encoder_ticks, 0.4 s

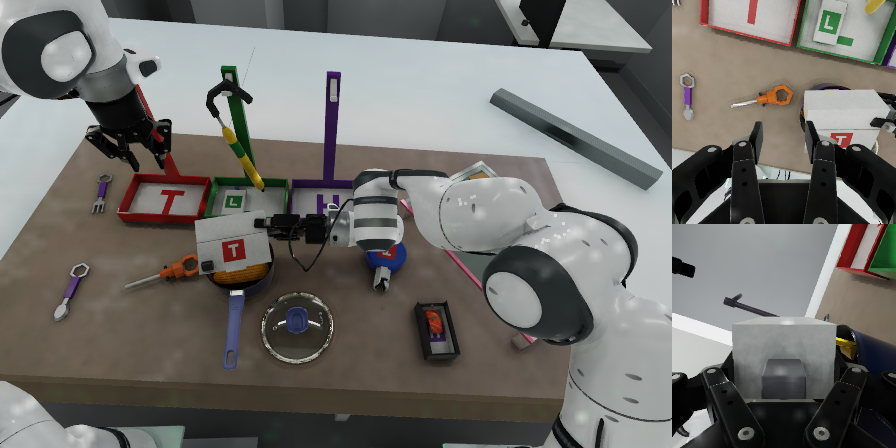R joints 21 34 14 -109 110 112 -77, 473 168 143, -8 100 4, 29 6 -95, 73. L joints -35 -17 21 -112 7 97 -26, 479 358 337, 0 0 -100, 24 -97 0, 44. Camera 5 0 851, 57 -2 -82, 4 -100 5
2285,2438,2206,812,3302,3317,1174,73,1649,1853,2290,776,2124,3156,1750,44

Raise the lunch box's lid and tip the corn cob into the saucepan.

2277,2426,2209,783,3316,3297,1127,33,1649,1853,2290,776,2124,3156,1750,44
